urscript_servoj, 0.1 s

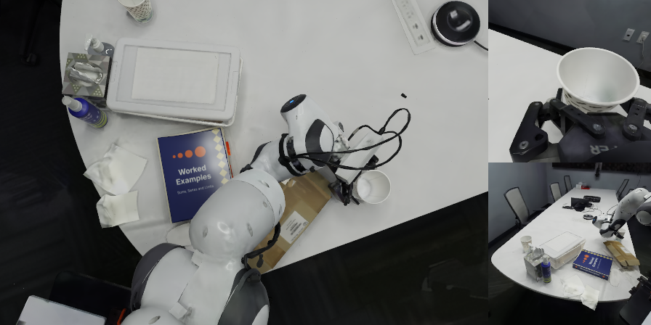R joints -6 88 -24 -51 -37 115 -54, 586 -404 53, -37 -78 -51, -91 42 1, 88. Camera 464 -94 1011, 11 3 -99, 26 -96 0
servoj([-0.0981, 1.5312, -0.4254, -0.8961, -0.6388, 2.0019, -0.9358])
rq_move(0)

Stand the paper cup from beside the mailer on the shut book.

servoj([-0.1033, 1.5453, -0.4254, -0.8744, -0.6402, 1.9996, -0.9354])
